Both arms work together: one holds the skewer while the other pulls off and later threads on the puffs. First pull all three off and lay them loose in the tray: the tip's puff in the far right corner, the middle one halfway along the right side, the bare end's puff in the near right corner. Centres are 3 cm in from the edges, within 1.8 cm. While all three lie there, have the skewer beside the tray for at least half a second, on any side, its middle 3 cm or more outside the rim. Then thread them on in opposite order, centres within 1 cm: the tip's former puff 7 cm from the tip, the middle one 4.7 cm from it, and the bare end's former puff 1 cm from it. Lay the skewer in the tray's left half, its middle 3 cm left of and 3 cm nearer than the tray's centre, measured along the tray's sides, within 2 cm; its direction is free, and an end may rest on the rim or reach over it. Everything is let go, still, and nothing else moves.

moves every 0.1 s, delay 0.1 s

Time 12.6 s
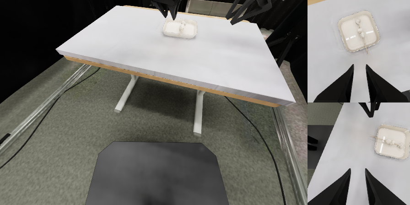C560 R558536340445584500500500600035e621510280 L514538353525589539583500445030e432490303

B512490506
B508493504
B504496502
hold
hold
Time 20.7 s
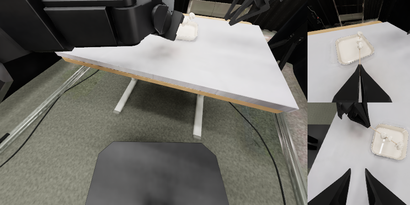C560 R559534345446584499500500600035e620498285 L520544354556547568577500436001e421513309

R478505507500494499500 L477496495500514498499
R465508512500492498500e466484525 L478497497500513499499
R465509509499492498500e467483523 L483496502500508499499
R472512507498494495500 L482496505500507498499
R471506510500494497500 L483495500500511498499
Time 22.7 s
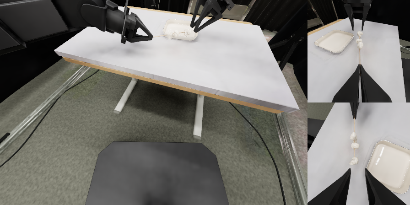C560 R536542352453588493486501599035e601496299 L499546344588545514515500401001e396513293

R498500498 L496499503
R498501499 L497497504
L497497504
L497497504
L497497503
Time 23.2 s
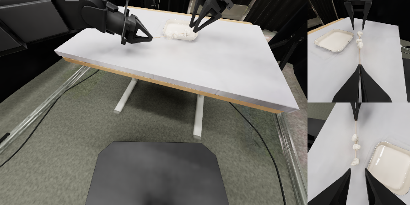C560 R535542352453588492485501599035e601495299 L499547344588545514516499401001e396514293

L497498502
L498498502
L499498501
L500498501
hold
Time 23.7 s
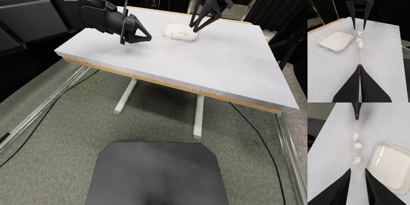C560 R535542351453588492485501599035e601495299 L498547345588545515517499401001e396514293

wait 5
R498501499
R496502498
R492504497
R491505497
R490505497
R492504498
R493503498
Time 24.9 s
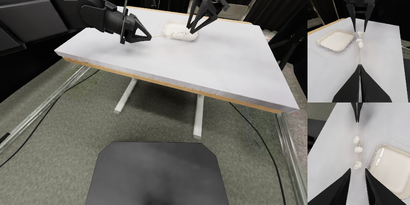C560 R532543351453588492486501599035e600495300 L498547345588545515517500401001e396514293

R493503498
R492504498
R492503498
R493503498
R495502499
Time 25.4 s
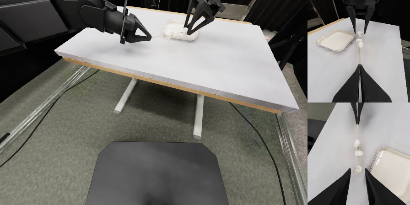C560 R530544350453588493486501599035e600495300 L498547345588545515517500401001e396514293

R497502500
R497502500500499501484
R498501500500499501484
R498501501500500501493
hold
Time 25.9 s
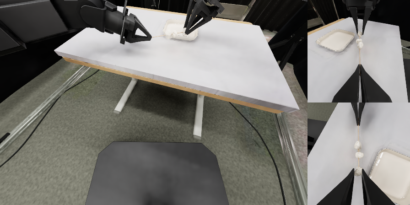C560 R529544350453588492485501599018e599496300 L498547345588545515516500401001e396514293

hold
hold
R500500500500500500493
R500500500500500500493
hold
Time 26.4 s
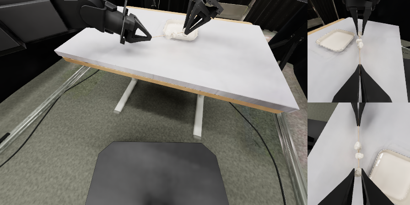C560 R529544350453588492485501599015e599496301 L498547345588545514516500401001e396514293

hold
hold
hold
R500500500500500500507
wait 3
R502500500
R505499501
R511498504500502500500
R517497508500504500500
R519498516501509502500
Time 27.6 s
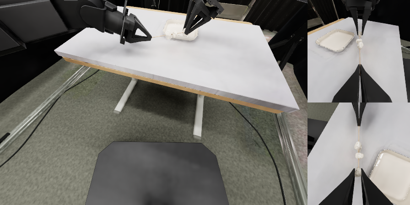C560 R529544350453588492484501599014e599496300 L498547345588545514516500401001e396514293

R522499525501514503500
R521501531501519503500
R515502533500521504500
R512501531500519504500
R513501532501519503500
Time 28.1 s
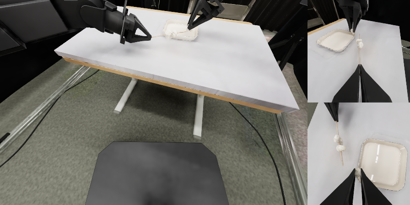C560 R534545361449586505509499600012e602498300 L498547345588545515517500401001e396514293

R513501533501520504500
R511501531501520504500
R512503531501519503500
R511502530501518504500e500511502
R511502531501519504500e498512503
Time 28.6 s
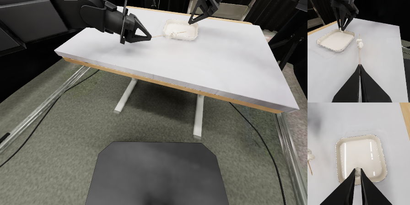C560 R539546377449583524542499591012e602501300 L498547345588545515517500401001e396514293

R506503527500516504500
R503502517500510502500
R503503514501508502500
R505506512501507501500
R505508509500506501500
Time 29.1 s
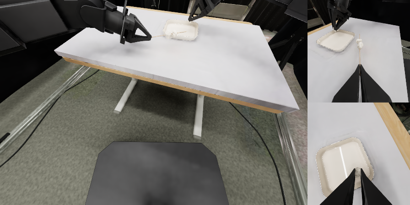C560 R541548387452580536560500580012e600504302 L498547345588545515517500401001e396514293

R503507506500503501500
R503507503
R503508502
R503508502500501499514
R503506501
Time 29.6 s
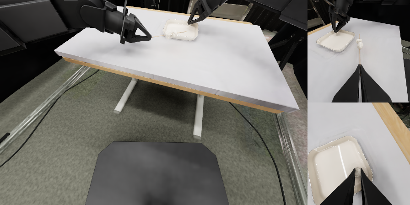C560 R542552388452579538563501578015e600506302 L498547345588545515517500401001e396514293

R502506501500501500494
R502507501500501500487
R502507500499500499493
R502504500
R502502501
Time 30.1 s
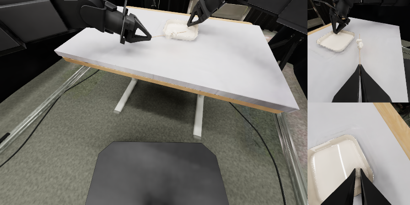C560 R542553389452579538563501578011e600507303 L498547345588545515517500401001e396514293

R502501501
R503501501
R503500501
hold
hold
hold
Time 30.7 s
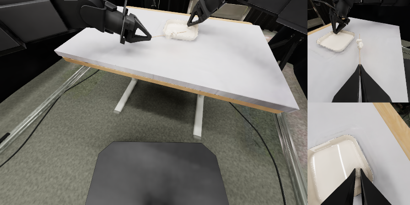C560 R542553389452579538563501577011e600507303 L498547345588545515517500401001e396514293

hold
R501500500500501500518
R500500500500501500519
R500500499500500500511
hold
hold
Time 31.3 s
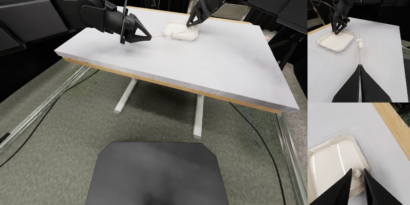C560 R542554389453579539564501577029e600507303 L498547345588545515517500401001e396514293

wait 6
R500496499
R502491500
R502481499500498500500
R504473498
R501470494501495500500
R498475486501490499500
R496484479500486499500
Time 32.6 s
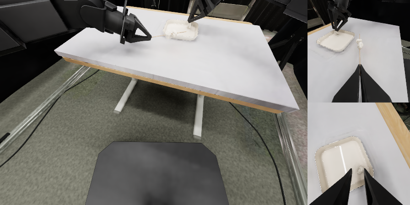C560 R541548386452581533557500582029e600504302 L498547345588545515517500401001e396514293

R492487474500484499500
R489488473500484498500
R487488471500482498500
R487487471500482498505e503501498
R488488472500483498505e502501499
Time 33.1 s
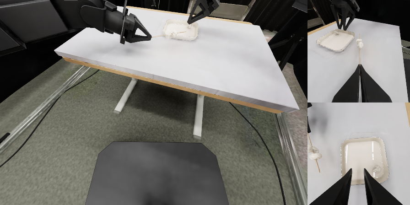C560 R537544372449585516530500595030e601501301 L498547345588545515517500401001e396514293

R483486471500482501500
R485490471500482498500
R485491471500482498500
R483490472500483498500
R487493482500489499500
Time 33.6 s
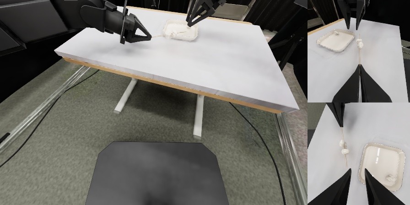C560 R531540357449586499499500600033e601500301 L498547345588545515517500401001e396514293

R487499487500492499500e491487501
R488502488500492499500e490487502
R488500489500493497500
R487502492500496499500
R489504495
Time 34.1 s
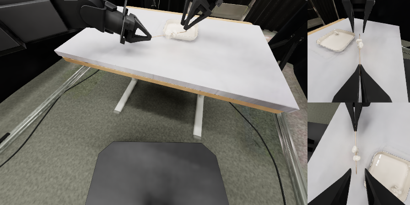C560 R526541351452588492486501599033e598496301 L498547345588545515517500401001e396514293

R491505497
R491504498
R490504498
R491505497
R491506497
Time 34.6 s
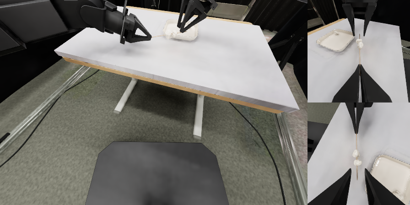C560 R523543350453588493486501599033e597497302 L498547345588545515517500401001e396514293

R492504498
R493502499
R495500499
R496499500
R496498499
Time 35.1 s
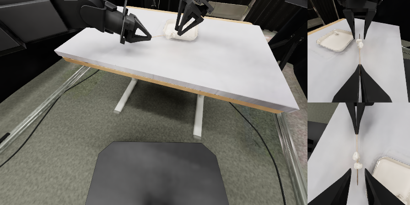C560 R522544350454588492486501599033e596498303 L498547345588545515517500401001e396514293

R497498500
R497499499
R498500500
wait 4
R499501500
R497503500
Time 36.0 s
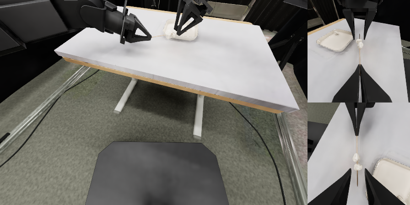C560 R521544350453588493485500599033e596498303 L498547345588545515517500401001e396514293

R495505499
R494506499
R495504499
R496501499
R497500499
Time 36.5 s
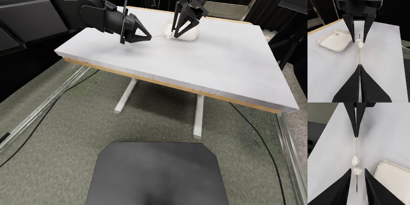C560 R519546350453588492485501599033e595499304 L498547345588545515517500401001e396514293

hold
hold
hold
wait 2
R500500500500500500488
R500500500500500500488
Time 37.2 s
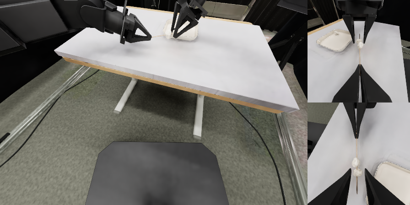C560 R518546349453588492485501599031e595499304 L498547345588545515517500401001e396514293

R500500500500500500494
hold
hold
hold
R500500500500500500494
R500500500500500500494
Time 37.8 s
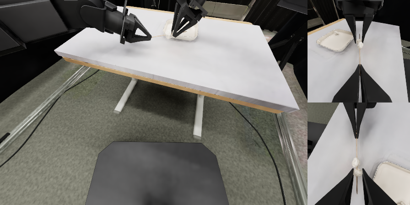C560 R518546349453588492485501599020e595499304 L498547345588545515517500401001e396514293

hold
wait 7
R502499501
R505499501
R513497503
R520496505
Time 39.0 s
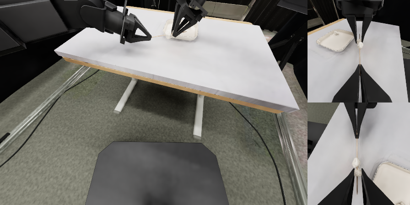C560 R519546349453588492484500599016e595499304 L498547345588545514516500401001e396514293

R529495508
R538494511500503501500
R539496517500507501500
R537498522500510502500 L498500502
R530500531500515503500
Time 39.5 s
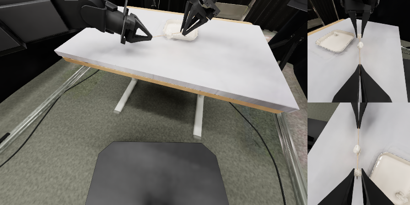C560 R528545350452587492482500598016e599500302 L499547345589544515516500401001e396514293

R526502539500520505500
R521504541500521506500 L500500498
R518503540500521507500 L501500498
R517504538500520506500 L501500498
R515503533500518505500 L501500498
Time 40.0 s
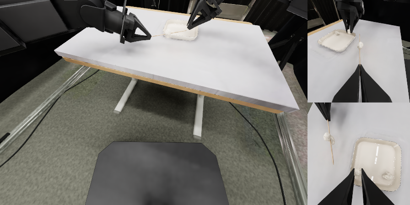C560 R536547367445583507512499599016e600503302 L498547346588544515517500401001e396514293

R512503525500513503500
R508505518500509502500
R506507516500508502500
R505508513500506502500
R506508509500504501500
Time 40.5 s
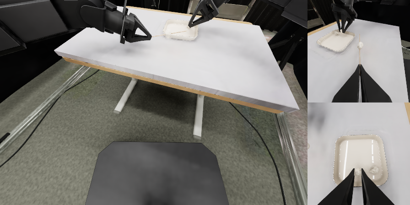C560 R539550377443580518530500596016e600506302 L498547345589544515517500401001e396514293

R504507505
R503507503
R503507503
R503505503
R503504503
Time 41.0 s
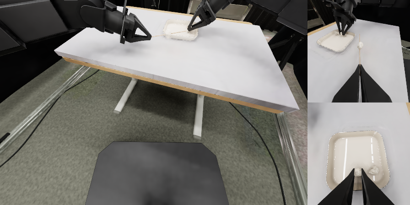C560 R540553378443580519531500595016e600508303 L498547345589544515517500401001e396514293

R503505503
R503504503
R503502502
R503500503
R503499502
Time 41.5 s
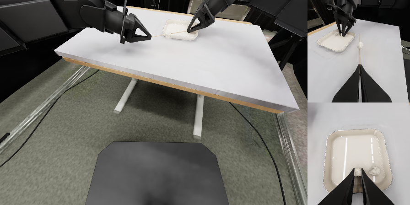C560 R540555378443580519532500595016e600509303 L498547345589544515517500401001e396514293

R503499503
R503499502
R503499502
R502499501
R502499501
R502499501
hold
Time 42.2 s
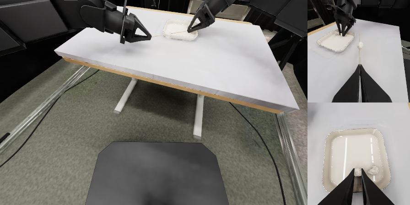C560 R540555378443580519532500595016e600509303 L498547345589544515517500401001e396514293

hold
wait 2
R500499500500501500514
R500499500500501500514
R499500499500499500509
hold
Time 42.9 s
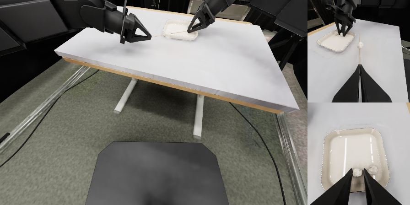C560 R540555379443580520533500594028e600509303 L498547345589544515517500401001e396514293

hold
hold
R501495500
R502489500
R501480497500499501500
R501472495500497500500
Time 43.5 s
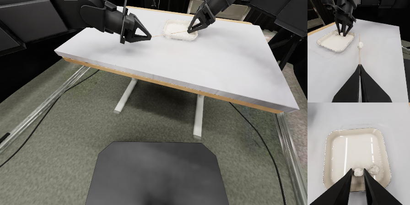C560 R540554378443580518532502595029e600509303 L498547345589544515517500401001e396514293

R493472485501492498500
R487479476501488496500
R486491478500490497500
R484494477500489497505
R483497471500487495505
